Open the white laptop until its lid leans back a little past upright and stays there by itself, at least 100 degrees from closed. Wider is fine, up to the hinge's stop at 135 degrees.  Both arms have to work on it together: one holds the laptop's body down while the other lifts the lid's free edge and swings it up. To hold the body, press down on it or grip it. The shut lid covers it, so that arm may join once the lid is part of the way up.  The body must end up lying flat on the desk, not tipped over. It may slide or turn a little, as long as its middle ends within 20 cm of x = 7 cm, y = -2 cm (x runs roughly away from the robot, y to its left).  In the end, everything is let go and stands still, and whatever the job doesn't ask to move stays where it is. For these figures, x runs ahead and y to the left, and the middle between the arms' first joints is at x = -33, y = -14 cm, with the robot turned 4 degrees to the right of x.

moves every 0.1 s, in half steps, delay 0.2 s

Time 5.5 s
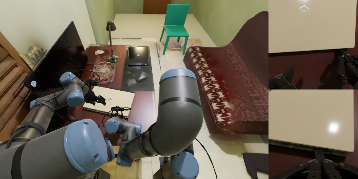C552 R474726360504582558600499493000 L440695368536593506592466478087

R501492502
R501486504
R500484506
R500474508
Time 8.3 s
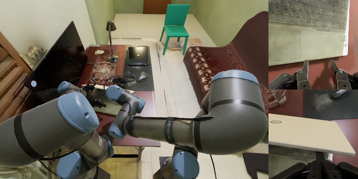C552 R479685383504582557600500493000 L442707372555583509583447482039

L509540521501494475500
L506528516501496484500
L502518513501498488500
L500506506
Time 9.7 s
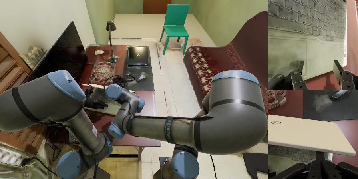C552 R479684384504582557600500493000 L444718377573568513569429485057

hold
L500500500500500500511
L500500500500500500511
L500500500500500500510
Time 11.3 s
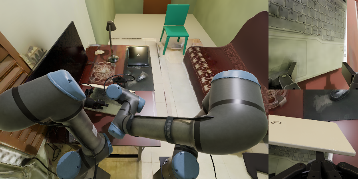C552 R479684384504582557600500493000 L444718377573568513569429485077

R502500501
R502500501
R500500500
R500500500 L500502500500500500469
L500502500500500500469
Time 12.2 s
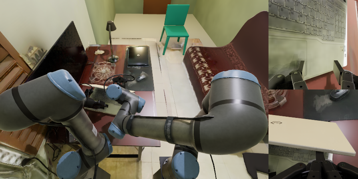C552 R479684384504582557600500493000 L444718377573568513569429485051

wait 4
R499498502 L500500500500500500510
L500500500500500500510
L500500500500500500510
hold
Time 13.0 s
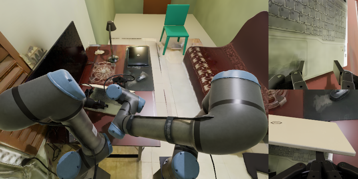C552 R479684384504582557600500493000 L444718377573568513569429485056

hold
hold
L500500500500500500511
L500500500500500500511
L500500500500500500510
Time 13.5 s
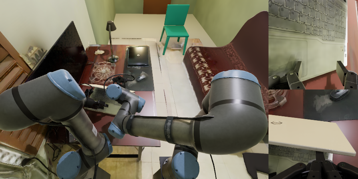C552 R479684384504582557600500493000 L444718377573568513569429485062

hold
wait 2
L500500500500500500505
L500500500500500500505
L500500500500500500505
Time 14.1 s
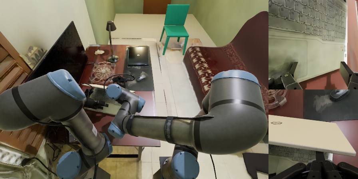C552 R479684384504582557600500493000 L444718377573568513569429485072

hold
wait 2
R504492514
R507482525
R515466558
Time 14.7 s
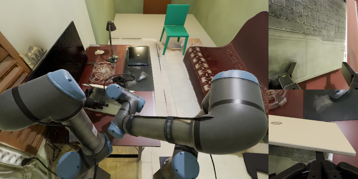C552 R479683385504582558600500493000 L444718377573567513569429485077

R519456580
R526454605
R527462610
R530474615
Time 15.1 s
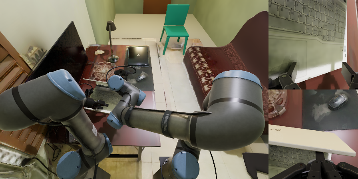C552 R482677396504582557600500493000 L444718377573567513569429485077

R529482616
R529498618
R529506618
R526522613
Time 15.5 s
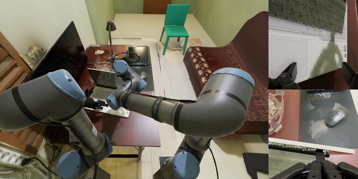C552 R488672417504582558600500493000 L444718377573567513569429485077

R526528607
R522536591
R519538578
R512532553
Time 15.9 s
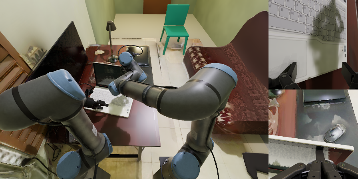C552 R493676437504582558600500493000 L444718377573567513569429485077

R509524536
R502510515
R500504506
hold
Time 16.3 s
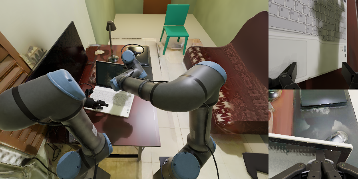C552 R495681446504582558600500493000 L444718377573567513569429485077

hold
hold
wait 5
R497494489500500500540 L500494500
R494488477500500500540 L500488500
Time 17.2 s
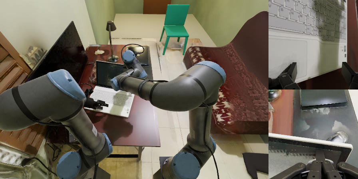C552 R495681447504582557600500493000 L444718377573567513569429485077

R491476458500500500540 L501472498
R488468449500500500540 L501462498
R486464440500500500540 L501452496
R486464438500500500540 L500452494
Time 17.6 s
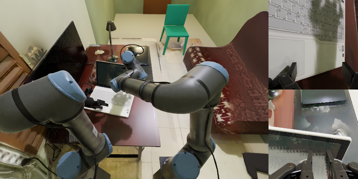C552 R494679442504582557600500493030 L445716377573567513569429485077

R488466440500500500539 L501454490
R489466445500500500527 L501458488
R491474460500500500515 L501468488
R494480471 L500476492
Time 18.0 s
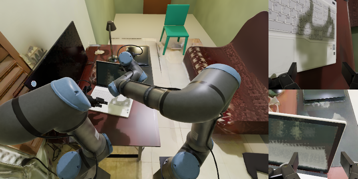C552 R491673431504582557600499493077 L445707375573567513569429485077

R498490487 L499488496
R500494494 L500494500
hold
hold
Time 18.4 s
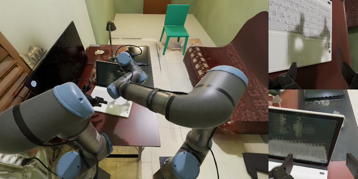C552 R490670426504582557600499493087 L445704374573567513569429485077

hold
hold
hold
hold
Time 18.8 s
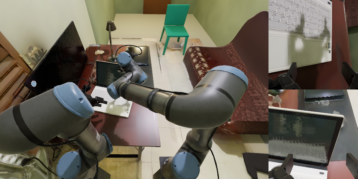C552 R491670426504582557600499493087 L445703374573567513569429485077

hold
hold
hold
hold
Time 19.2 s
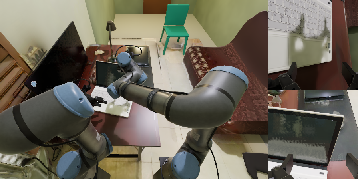C552 R491670426504582557600499493087 L445703374573568513569429485077

hold
hold
hold
hold
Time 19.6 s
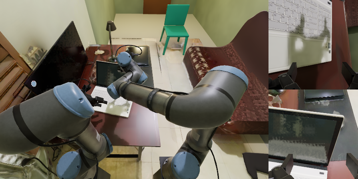C552 R491670426504582557600499493087 L445703374573568513569429485077

done
